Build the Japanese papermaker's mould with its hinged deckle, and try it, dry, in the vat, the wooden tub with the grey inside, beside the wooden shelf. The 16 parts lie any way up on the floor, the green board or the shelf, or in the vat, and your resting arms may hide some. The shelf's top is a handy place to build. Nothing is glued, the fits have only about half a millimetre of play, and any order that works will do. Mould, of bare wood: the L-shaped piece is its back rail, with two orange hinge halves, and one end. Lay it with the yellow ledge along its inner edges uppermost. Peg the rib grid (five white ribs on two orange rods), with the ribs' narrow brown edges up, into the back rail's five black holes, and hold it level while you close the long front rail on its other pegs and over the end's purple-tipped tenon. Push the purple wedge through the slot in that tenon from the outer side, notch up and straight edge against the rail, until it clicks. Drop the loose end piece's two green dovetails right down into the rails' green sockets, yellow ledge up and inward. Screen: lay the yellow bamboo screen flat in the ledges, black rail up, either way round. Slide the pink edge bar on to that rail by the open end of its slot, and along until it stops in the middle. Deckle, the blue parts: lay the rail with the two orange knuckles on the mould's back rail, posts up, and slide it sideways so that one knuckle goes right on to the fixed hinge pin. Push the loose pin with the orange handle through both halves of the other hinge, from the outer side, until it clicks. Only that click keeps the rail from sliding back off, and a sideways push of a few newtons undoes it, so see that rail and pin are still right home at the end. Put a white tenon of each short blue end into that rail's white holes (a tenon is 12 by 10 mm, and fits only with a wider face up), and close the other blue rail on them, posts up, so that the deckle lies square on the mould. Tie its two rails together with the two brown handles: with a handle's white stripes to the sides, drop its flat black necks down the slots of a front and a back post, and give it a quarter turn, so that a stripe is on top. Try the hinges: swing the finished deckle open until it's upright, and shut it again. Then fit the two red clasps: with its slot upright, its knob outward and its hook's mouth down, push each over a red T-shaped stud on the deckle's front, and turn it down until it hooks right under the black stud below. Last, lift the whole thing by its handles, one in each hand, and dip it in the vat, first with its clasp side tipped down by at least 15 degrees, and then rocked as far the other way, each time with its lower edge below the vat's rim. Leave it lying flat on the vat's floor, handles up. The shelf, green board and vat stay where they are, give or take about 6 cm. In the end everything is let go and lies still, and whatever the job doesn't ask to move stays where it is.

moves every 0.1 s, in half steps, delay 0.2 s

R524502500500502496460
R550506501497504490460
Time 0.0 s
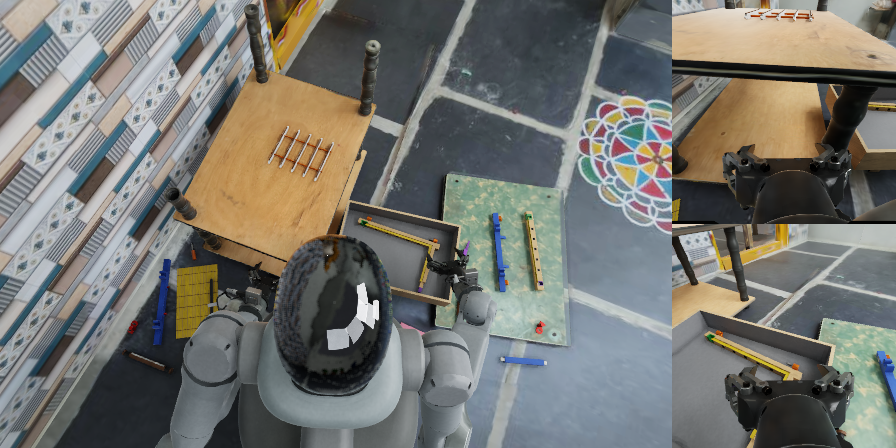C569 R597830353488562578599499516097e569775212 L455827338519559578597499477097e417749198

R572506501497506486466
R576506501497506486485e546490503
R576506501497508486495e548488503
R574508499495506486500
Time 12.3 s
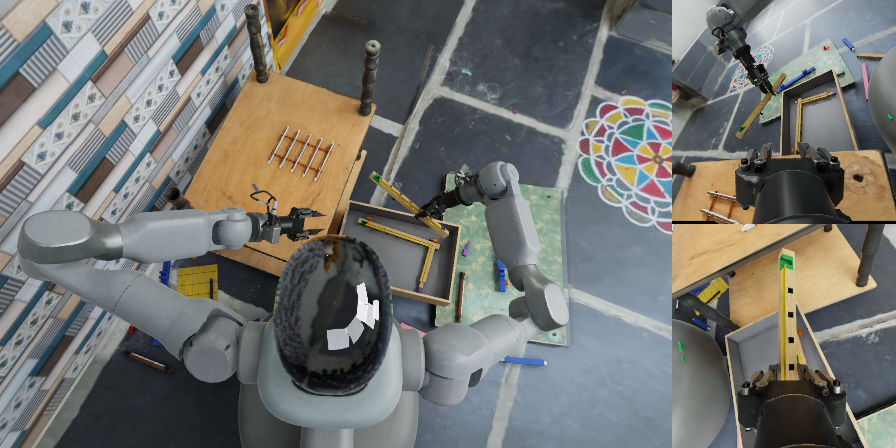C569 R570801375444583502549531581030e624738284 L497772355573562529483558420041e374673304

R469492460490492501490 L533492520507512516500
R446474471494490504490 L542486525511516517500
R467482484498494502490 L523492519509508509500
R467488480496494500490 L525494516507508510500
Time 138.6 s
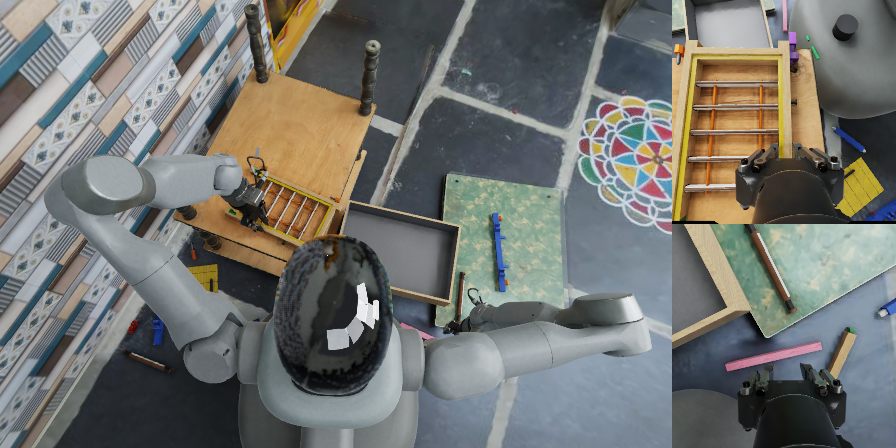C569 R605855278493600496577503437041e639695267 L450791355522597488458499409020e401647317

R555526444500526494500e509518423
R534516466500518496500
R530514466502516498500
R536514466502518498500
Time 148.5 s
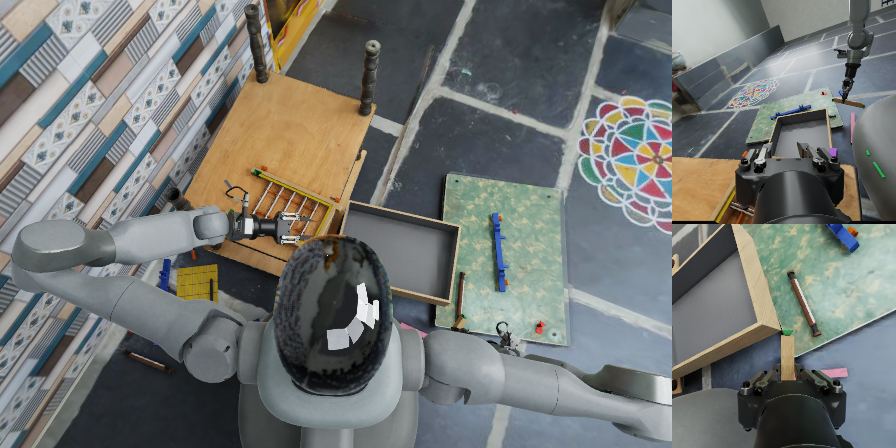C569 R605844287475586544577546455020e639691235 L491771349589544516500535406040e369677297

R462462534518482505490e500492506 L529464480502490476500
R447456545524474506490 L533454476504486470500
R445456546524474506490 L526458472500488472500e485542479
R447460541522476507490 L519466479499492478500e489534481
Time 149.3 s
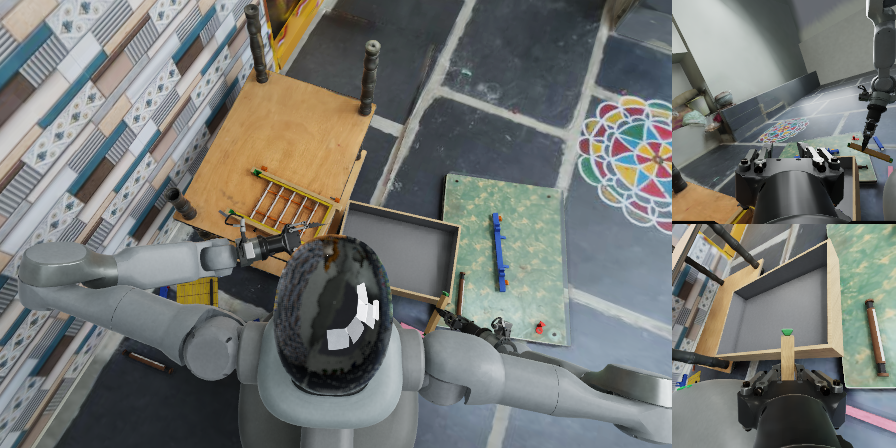C569 R587827302453567557581559497020e639690235 L501757342595513530524534409040e365689292

R462470528516482505490
R452462531520478505490
R464470528516484503490 Le495510488
R462468526516482505490 Le495512486
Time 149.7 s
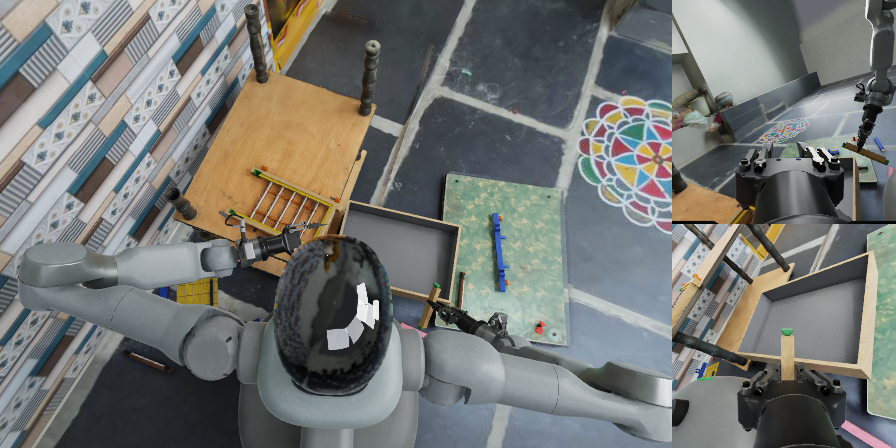C569 R580821307444559558578561514020e639691236 L501757342595513530524534409040e365689291

R452460531522476505490
R466470526516484503490
R463468524516484503490
R454458527522476505490
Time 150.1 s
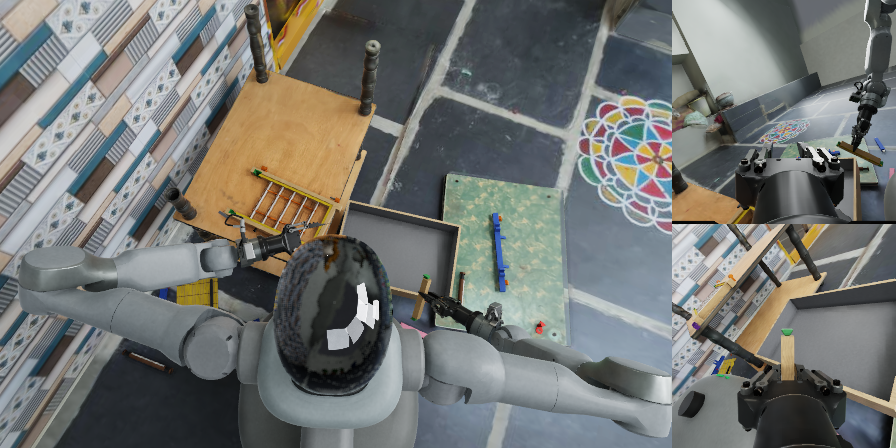C569 R572813314434550556573559534020e639693238 L501757342595512530524534409040e364691290

R462466526516482505490
R465470524516484503490
R455460525520478505490
R465468522516484503490 Le495508490
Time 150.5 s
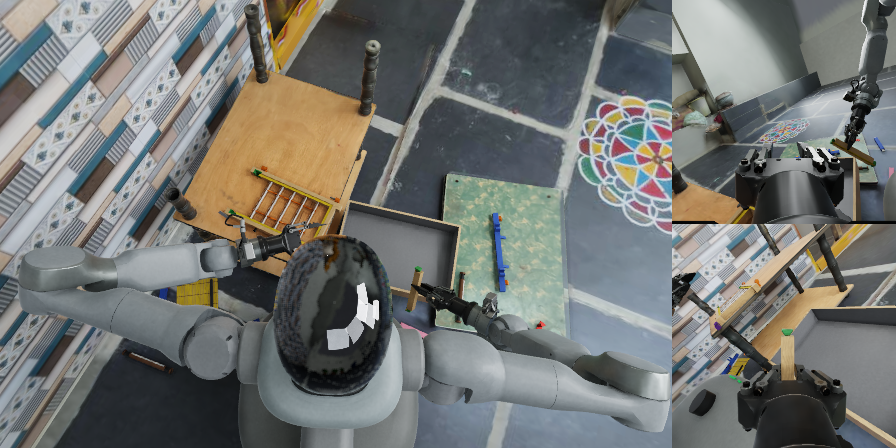C569 R565807318425541552566555551020e640695240 L501757342595513530524534409040e364691290

R465468524518482503490 Le495510488
R453458525522476505490
R463466524516484503490
R465468520516484503490
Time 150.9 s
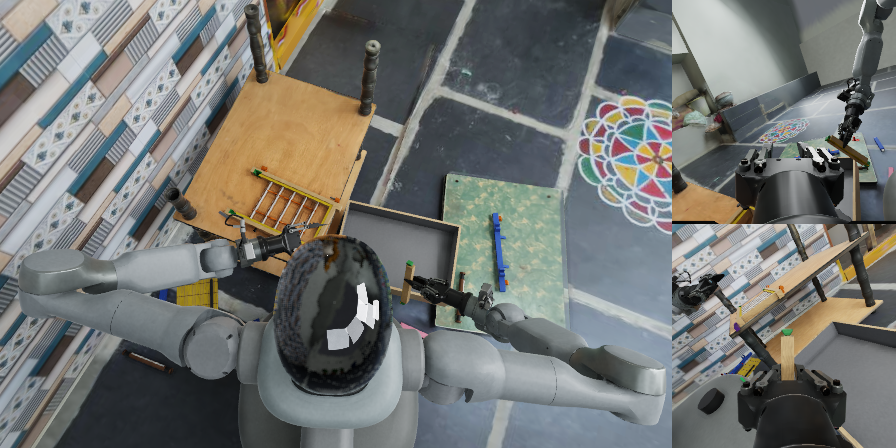C569 R557799322417532545556548567020e640697243 L501757342595513530524534409040e364692289

R453458521522478505490
R463466522518484503490
R463466520516482503490
R455456519522476503490
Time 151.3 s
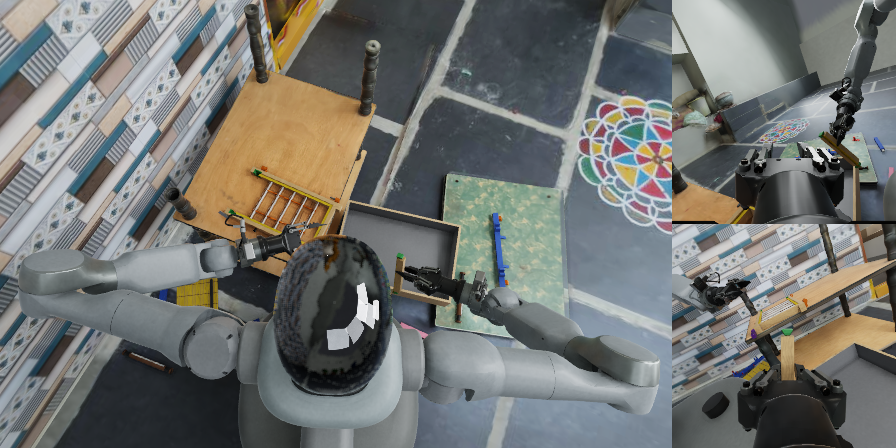C569 R550792326412526539547540579020e641700247 L501757342595513530524534409040e364692289

R465466520518484503490
R465466518516484503490
R455458519522478503490
R463464518518484503490
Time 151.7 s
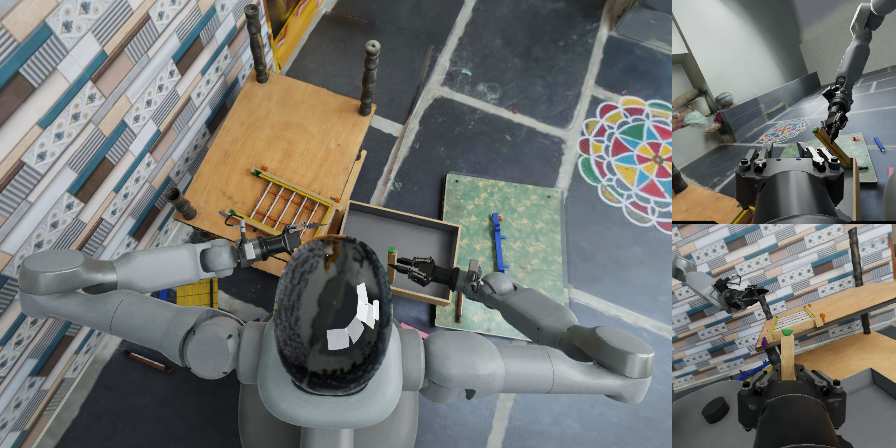C569 R544786329407521531536531588020e641702251 L501757342595513530524534409040e364692289

R463466514516482503490e497524522 Le497508490
R455456517522476505490e496530528 Le497508490
R465460522520484505490
R463462518518484503490
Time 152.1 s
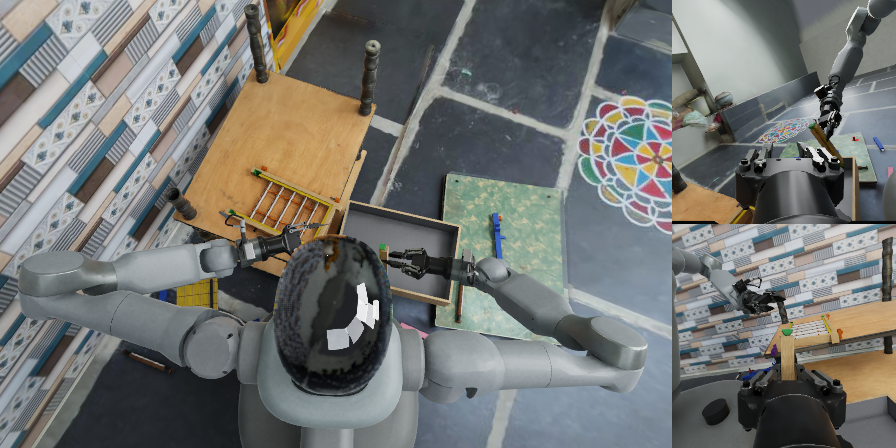C569 R535777332403515518521517596020e640706257 L501757342595513530524534409040e363693288

R455458513522478503490
R463462514518484503490
R463464514518484503490
R455456513524478502490
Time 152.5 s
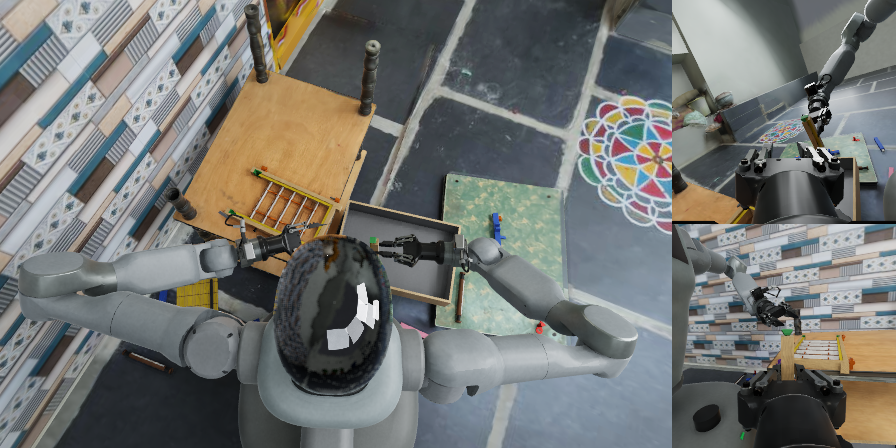C569 R528770336401512509509504599020e639710263 L501757342595513530524534409040e363693288

R463462514518484503490
R463464512518484503490
R459458511522480503490
R463460512518484503490
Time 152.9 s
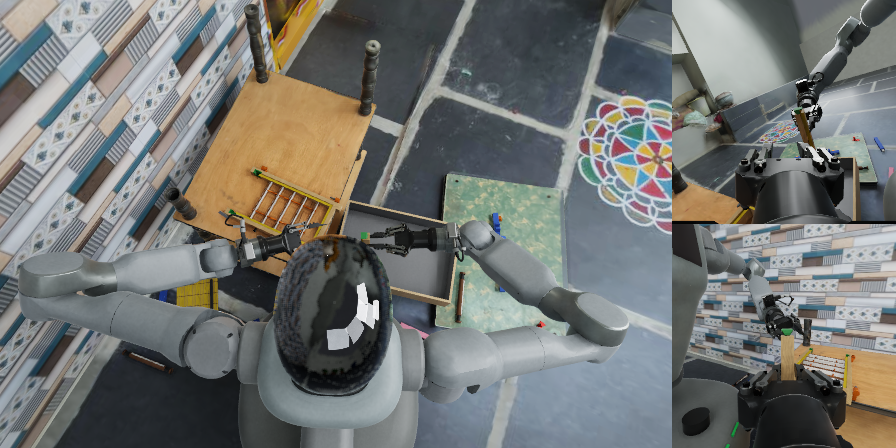C569 R522763338401511498497491600020e638712270 L501757342595513530524534409040e363693288

R468468508514486503490e488522529
R470470506514486503490e488524527
R469468510516488503490
R474476508512490501490
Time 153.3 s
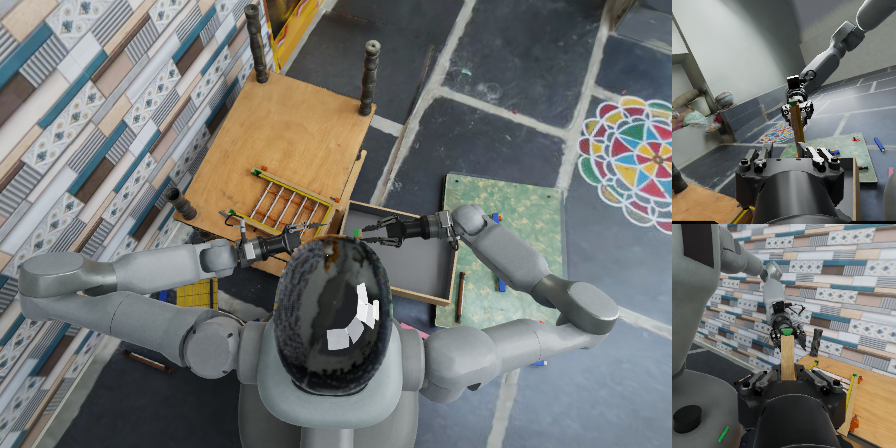C569 R515756340401511488486478597020e636715277 L501757342595513530524534409040e363693288

R482482503508494501490
R484486503506494502490 Le497508492
R484486501506494502490 Le497508492
R484484501506494502490
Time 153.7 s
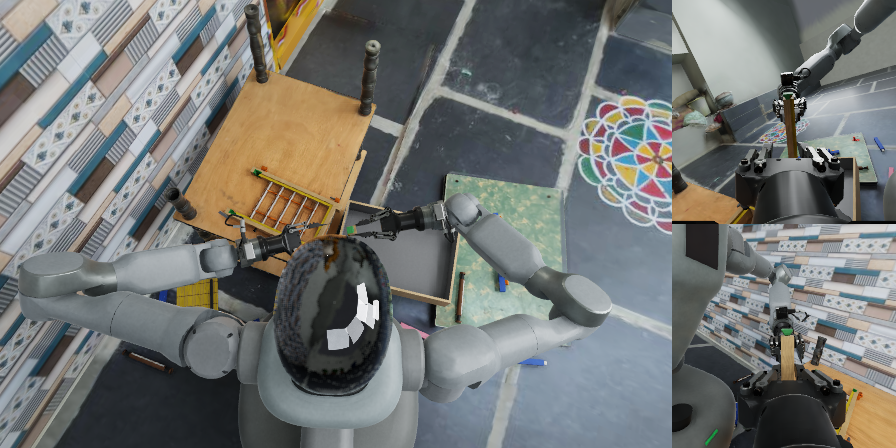C569 R512752341402511484481472594020e634716281 L501757342595513530524534409040e363694287

R486488501506494502490e493516510
R486488503506494502490e493518510
R486486503506496502490
R490490501
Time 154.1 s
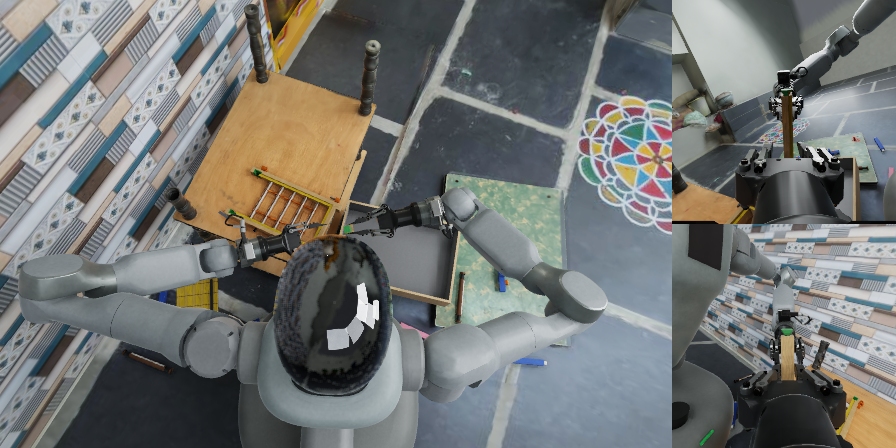C569 R510750341403512481478468592020e633717283 L501757342595513530524534409040e363694287

R494494498
R494496498
R494496498
R496498498
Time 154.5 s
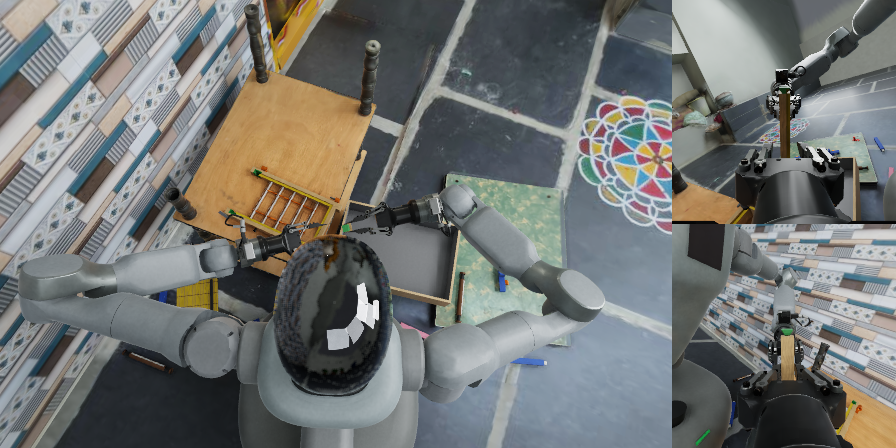C569 R509749341403512480477466591020e632719284 L501757342595513530524534409040e363694287

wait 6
R502498500497494514490 L502502502502502494500
R506498502494490528490 L506504504503504490500
R508508505490490531490 L505512508503504488500
R506510506490488531490 L505510508503506488500
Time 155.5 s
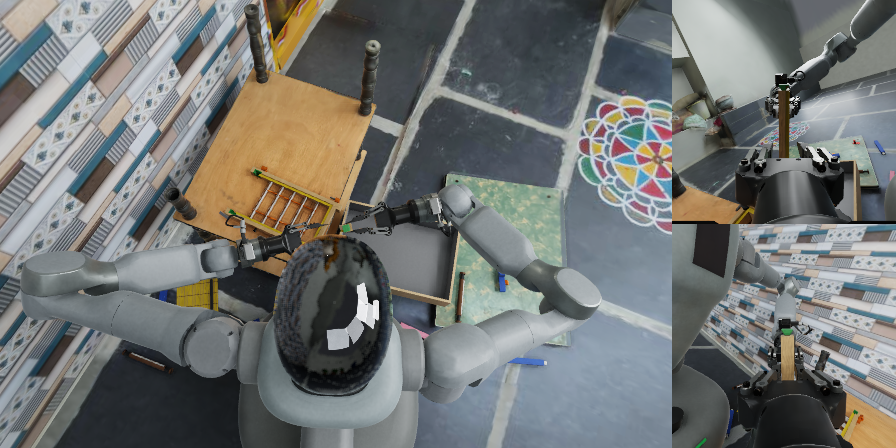C569 R509747341403504477477465591020e631721285 L501757342595510529524534409040e364694290

R506508506490488531490e457578521 L505512508503506488500
R505508508490490531490e453586513 L507510510503504488500
R503500512495496518490 L517510509502502494500e512526525
R499500510 L523504511e507524514
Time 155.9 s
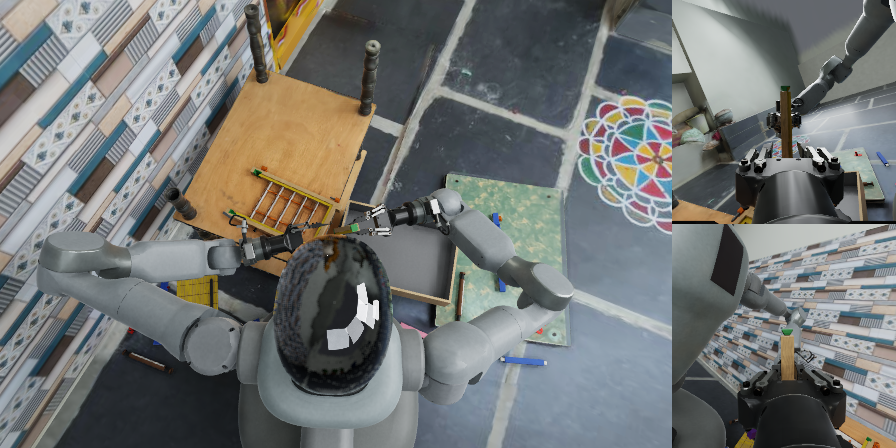C569 R511748340408477468476466591020e624733290 L503758342597498524523534409040e368696301

R502500504 L521498511
Re495520488 L519498509
Re493524486 L514500507
R502498502 L514500505
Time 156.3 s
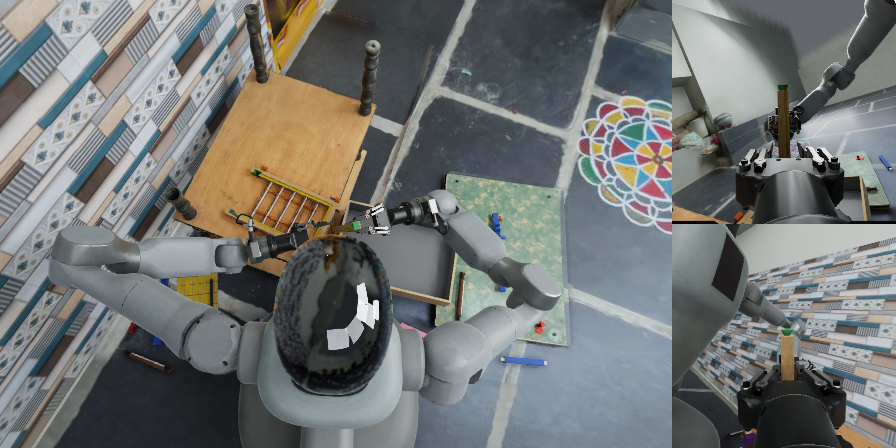C569 R510748341409475467477466591020e621737291 L507759344597498524523534409040e370699305

R502498502 L514502505
L512500505
L508500505e502510502
Re493518490 L508500507e502512502
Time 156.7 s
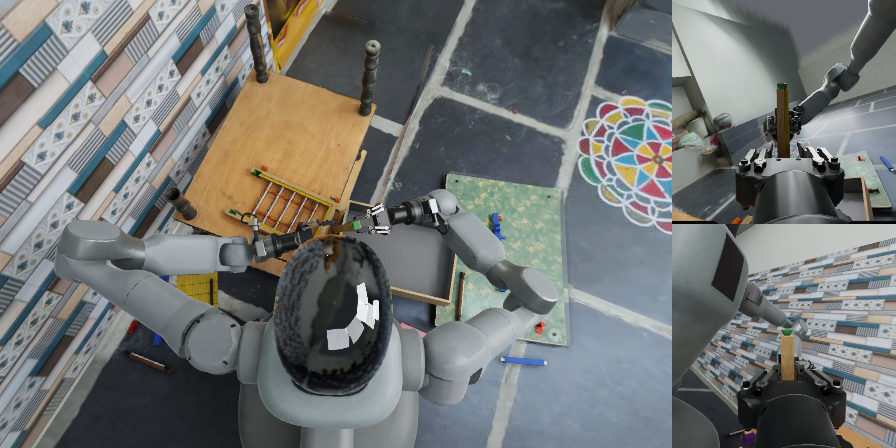C569 R511748342409475468477466591020e620741289 L511759344597498524523534409040e372699307

Re493518490 L504500506500498500461
R500496502 L502502504500498500461
L500500502500500498473
L500500502500500498481
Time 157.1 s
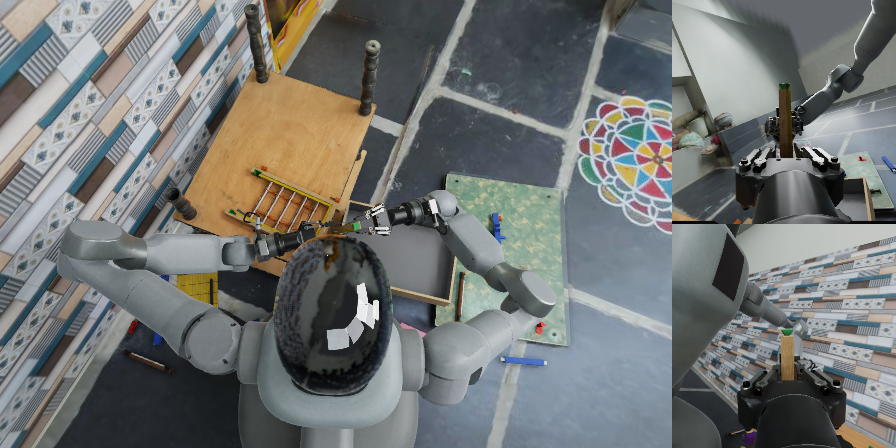C569 R511748341409475468477466591020e620742288 L512759345597498524524534409020e372701308

L500500502500500500481
L500498502500500500481
hold
hold
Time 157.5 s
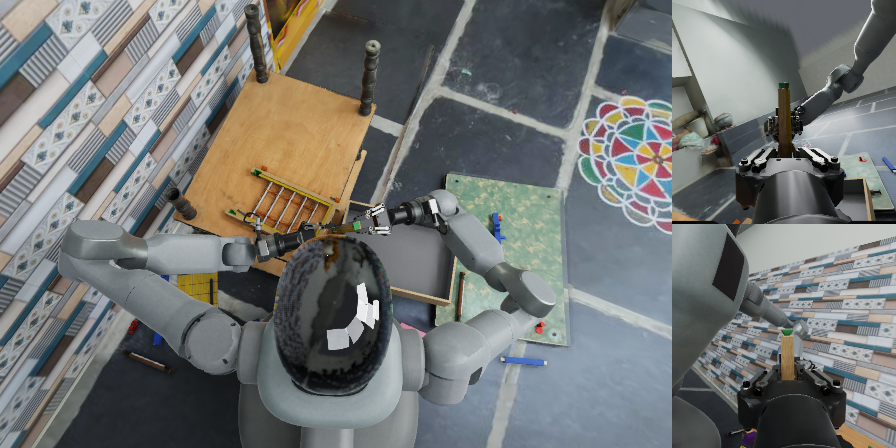C569 R511748341409475468477466591020e620742288 L512759345597497524524534409020e372701308

hold
hold
R500500502
R502500502
R502502502500500500514
R502502502500500500514
R502502502500500500512
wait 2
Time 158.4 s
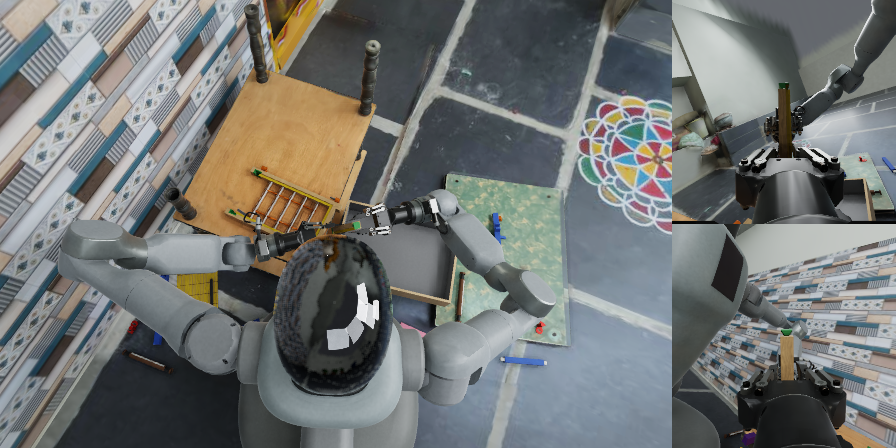C569 R511748342409475468477466591032e620742289 L512759345597497524524534409020e372701308

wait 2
R503510512504504494500
R508516524505506490500
R503518544511510481500e500496506 L498508496494500506490
R494526559514514475500e499492510 L495516492489498513490
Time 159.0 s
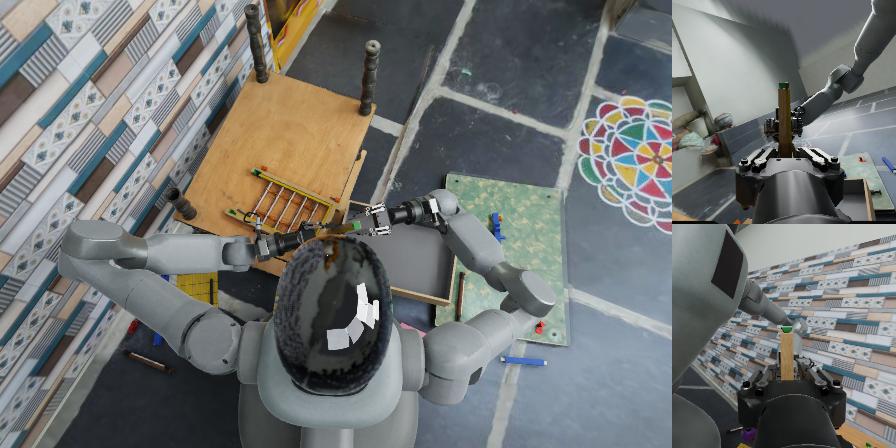C569 R511749344408478469477465591033e620742289 L512759345597497524524534409020e372700307

R480516567518514475467 L495518484483500519490
R473514574518514473466 L498518468477504521490
R482498559511512487475 L509506451487510511490
R472494560511512489479 L518504433485514511490
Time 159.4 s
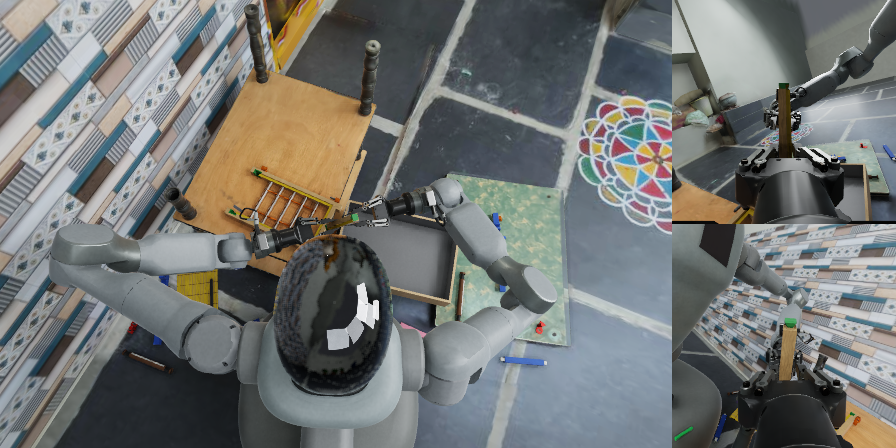C569 R508758352404502472473460588021e619740292 L506764352593514533528528408020e369697303

R457504573517516481479 L515512427475514520490
R462488569515514487479 L525496422481516511490e488496475
R456484567515514489490 L532488408480520507490
R443492580519518485490 L530490402473520512490
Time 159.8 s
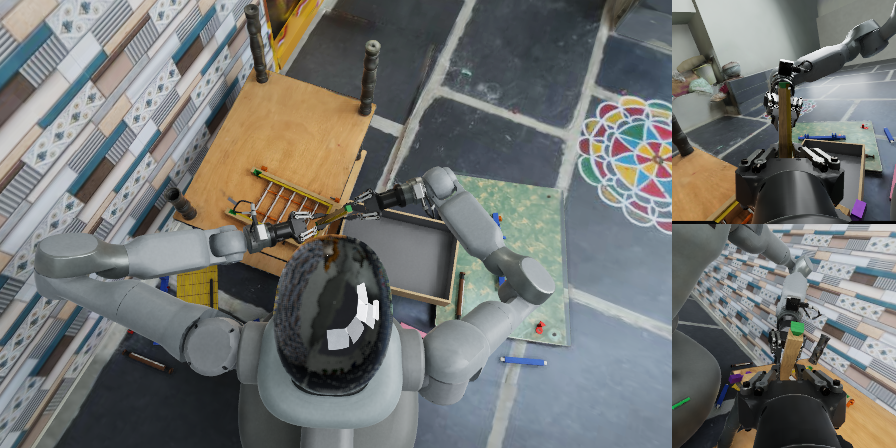C569 R502762356405517473468457584022e617737298 L501768356588529537531523408020e366694296

R451482575517518491490 L540480397478522507490
R451484581519518491490e474500532 L543474391478522505490
R444490590523520485490e468498538 L541474381470522508490
R455482587519518491490 L554466376476524502490
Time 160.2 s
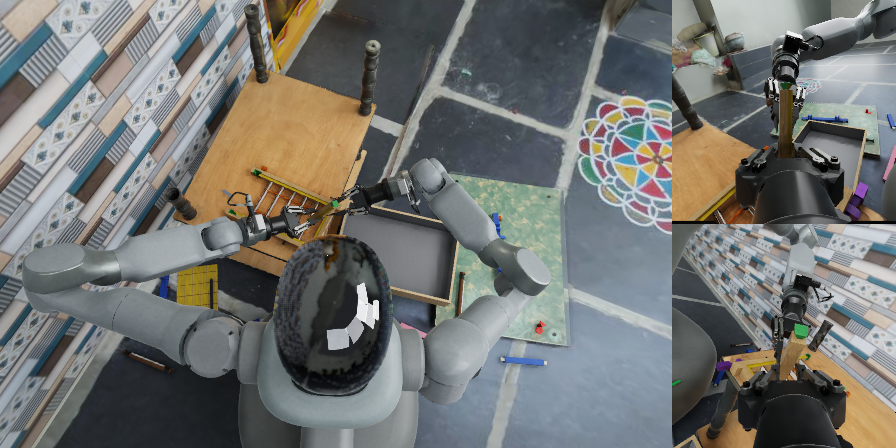C569 R494766361408532478464453581024e615736302 L493771361580545539535517408021e364693290

R500500500500500500490 L500500500500500500490
R500500500500500500490 L500500500500500500490
R497500510 L500500494
R497496510 L500496496
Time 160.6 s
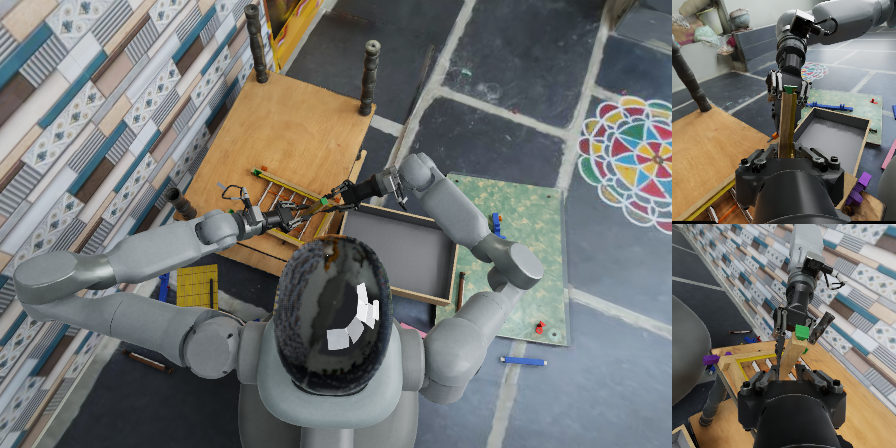C569 R489767363409537480463451579024e612736305 L489771363576551540538516409022e363693287

R500498506 L505500490
R500498506 L505500490
R500498506502502500526 L505500492
R500498506502502500526 L505500492
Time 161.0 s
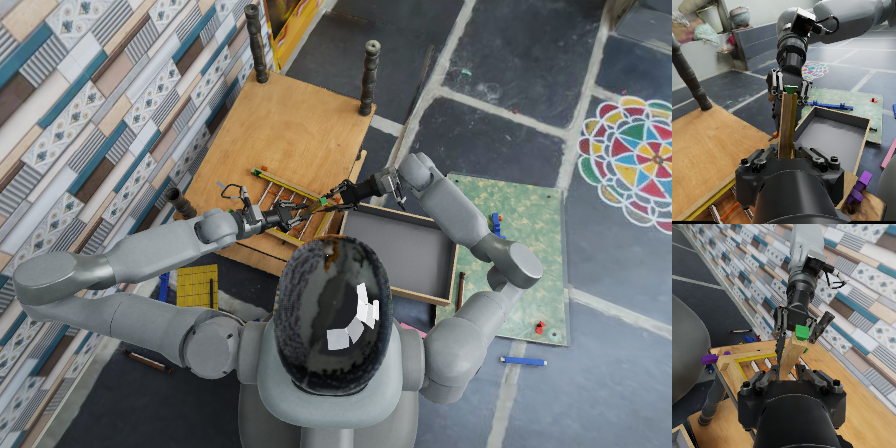C569 R489766364410538481462450578024e612736306 L488771364576552540538516409022e363693287

R502498506502502500522 L505500492
R502500502500500500507 L504500494
L504500496
L502500496
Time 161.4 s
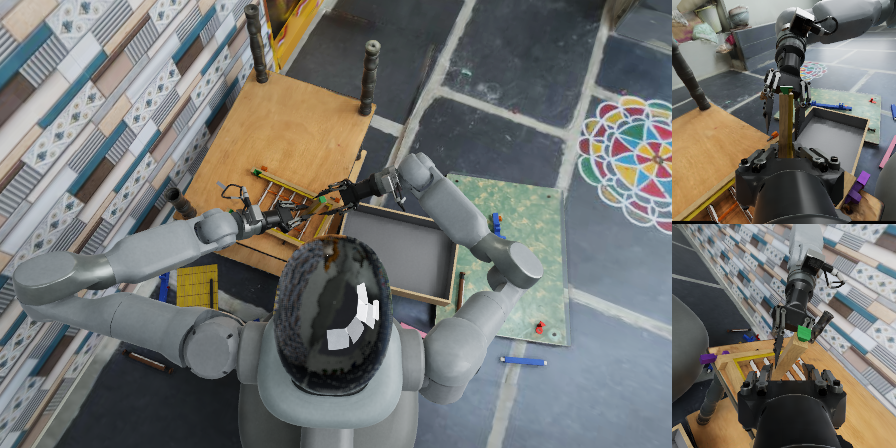C569 R489766364409538481463450578049e612736306 L488771363576552540538515409020e363693287

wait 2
R526488506
R547480511
R545482517
R537486514
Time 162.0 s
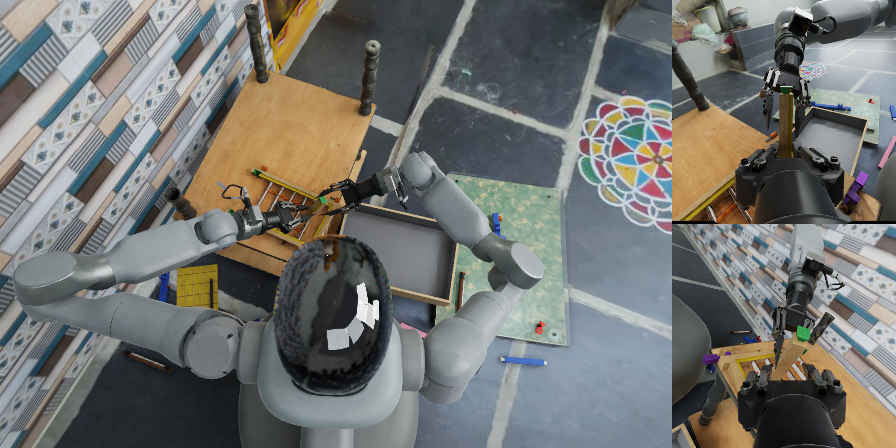C569 R493764365409538480462450578049e613735305 L489771363576552539537515408020e363693287

R535488510
R533488512
R527492508
R520492507
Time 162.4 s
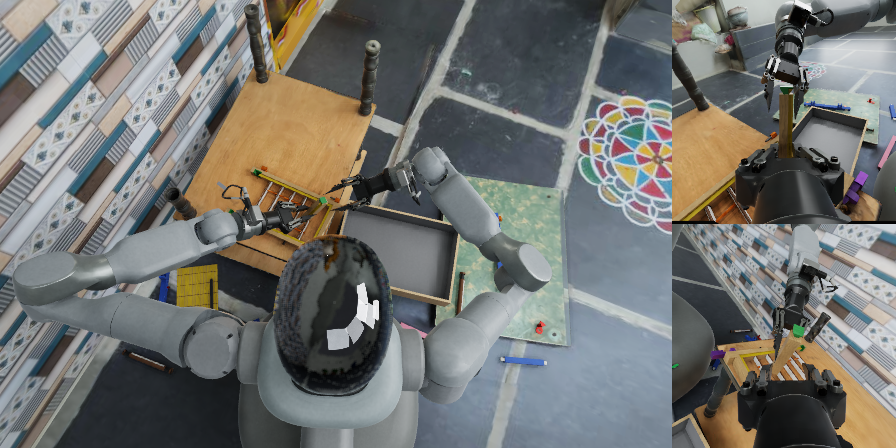C569 R498762366409538481462450578049e615733304 L489771362576552539537515408020e363693287

R518494507e512480497
R518492507e512478499
R520498505
R518500505
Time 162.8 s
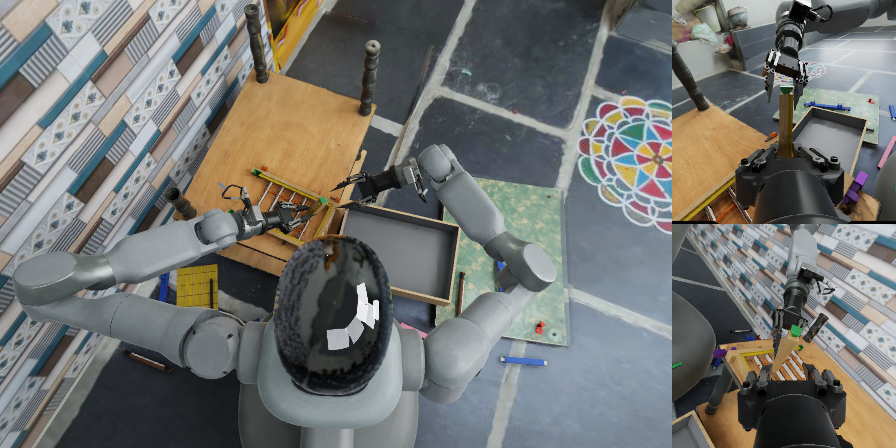C569 R502759367409538481463449578049e617731303 L489771362576552539537515408020e363693287

R514498505
R508498503
R504500502
hold
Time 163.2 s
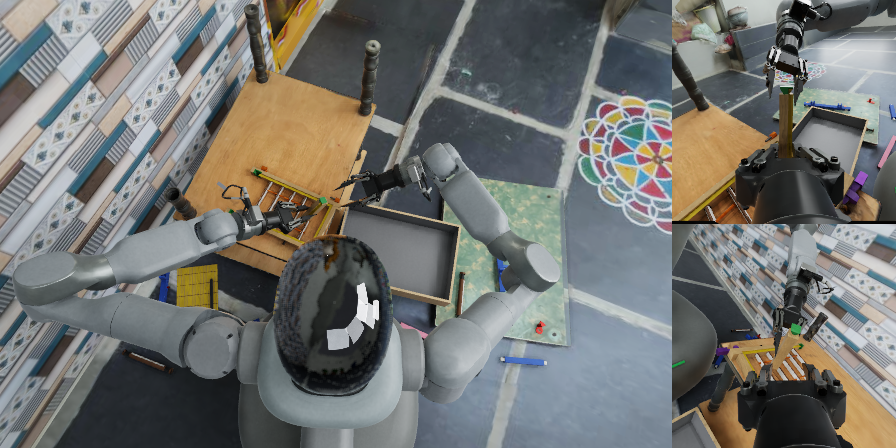C569 R504759368409538481463450578049e618729303 L489771362576552539537515408020e363693287

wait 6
L487496519494494504490
L474492538488490507490
R485504509504502496460 L462482557489486511490
R471510518509504491460 L452484561487484513490
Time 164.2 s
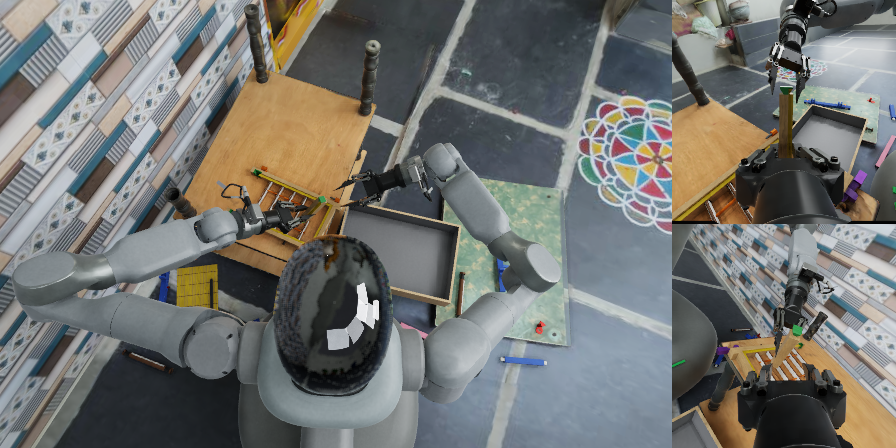C569 R505759368409538481463450578049e617729304 L487771365574555539540511409020e363693287

R465508514507502492462 L461484553489486509490
R455512519509502489480 L457486549489484511490
R442518530515506485495 L449488547485484513490
R440514526513504487500 L451484547487484511490
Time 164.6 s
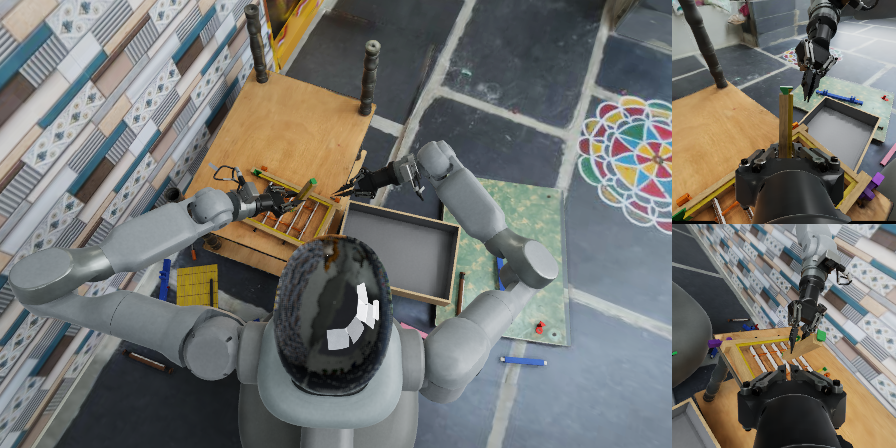C569 R500762372412545487462448577003e616728306 L479769373566564540548505412020e364691289

R439516522513504487500 L447486545489484511490
R438520530517506485500 L442488540487482513490
R435518524517504487500 L444486538487482511490
R435518524517504487500 L440490536489482511490e509464509
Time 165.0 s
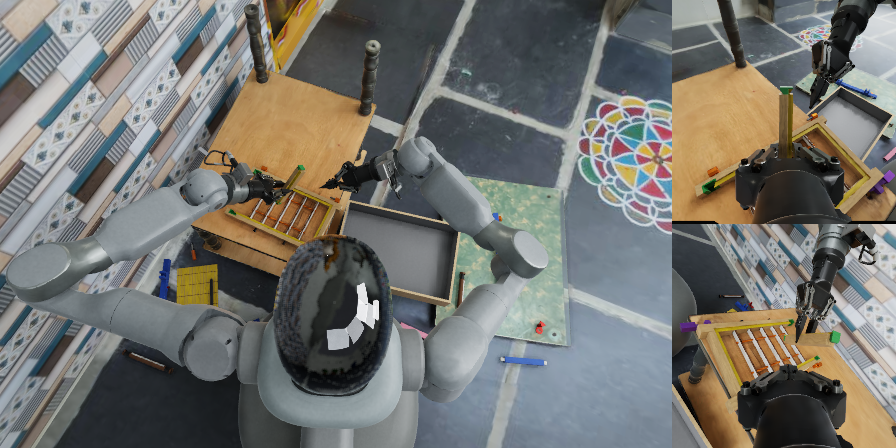C569 R488766381418557499460443572000e610728312 L467767381554575538559499419020e365687291

R436522526517506485500 L432496532487482513490e513450509
R439518520515504487500 L436500526487482513490
R439518518515504489500 L435506522489482511490
R439522524519506487500 L425514519487480513490
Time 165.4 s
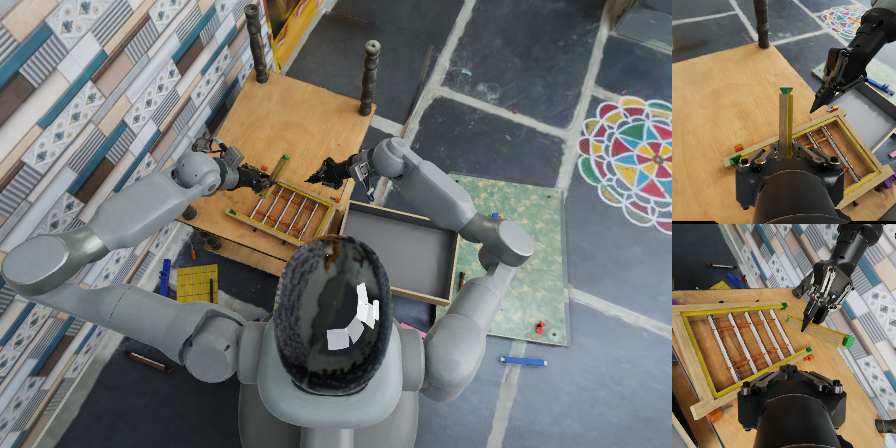C569 R477770388424564511458438566000e603727319 L456766386543583536568496427020e367679293

R443520518517504489500 L429514517487480513490e527432512
R443520516515504489500e453514523 L429512515489482513490
R445522522517506487500e449516521 L425516511489480513490
R443520516515504491500 L427518511489480511490
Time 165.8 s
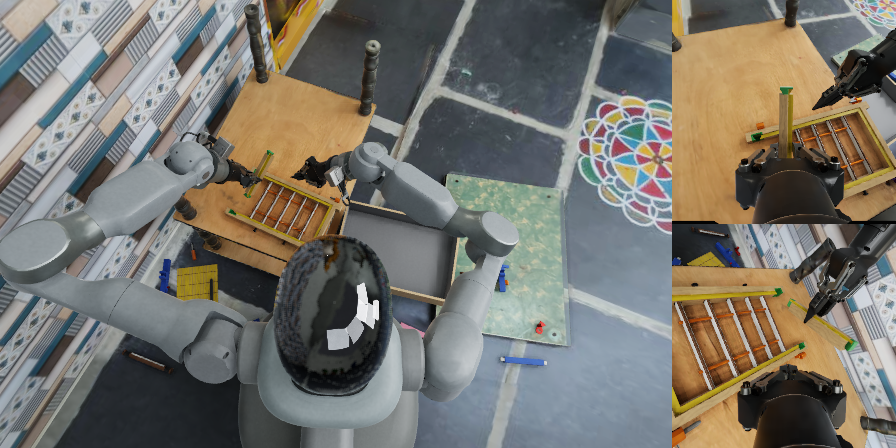C569 R468774394431569525455434560000e595727324 L443769388533589532577495436020e372667295

R464530504510502495500 L428520507489480511490
R484544497 L426524501489480513490e535450518
R494550496 L428524499489480513490e535454518
R496530496 L442534498491484509490
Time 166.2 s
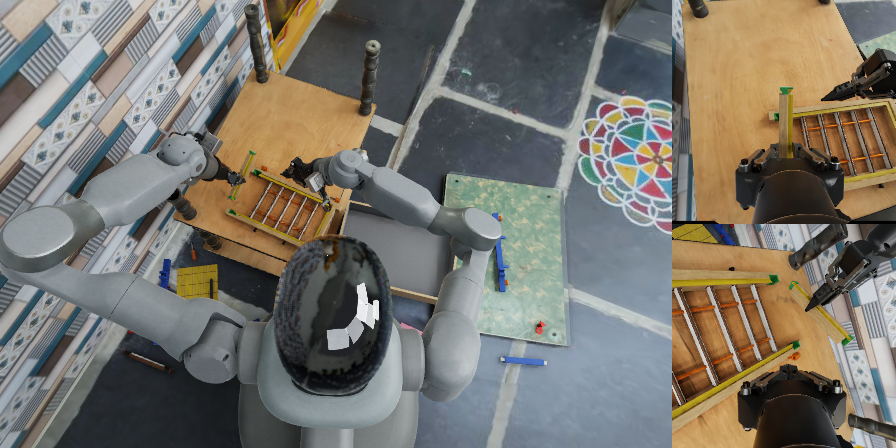C569 R461779397435569532454431555000e588730326 L430774388522594528586496448020e376660298

R498512496 L456542497492488506490
R496504498 L466544494494492506490e530482528
R496504498 L474532498496494504490e540470532
R496504498 L480518497498496504490
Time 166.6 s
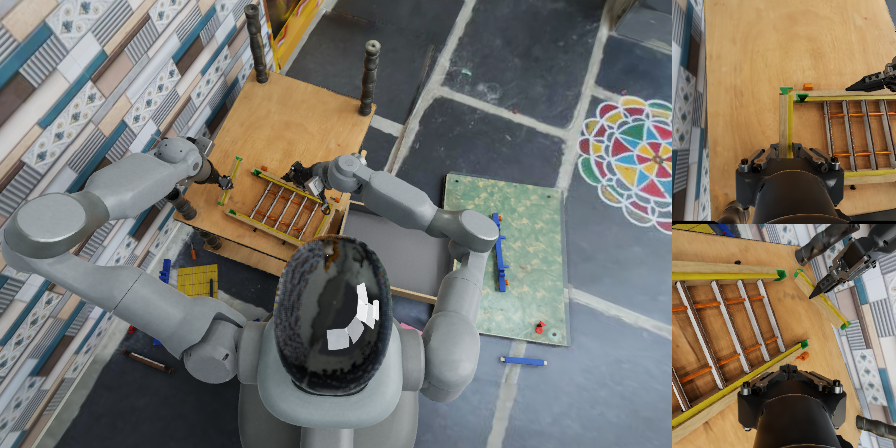C569 R461783397435569532454431556000e588731326 L421781387515596524590497456020e380656301

R498504496 L490516505
R498504496 L501518510e538482532
R498502498 L501516512e548474537
R498502498 L495514510
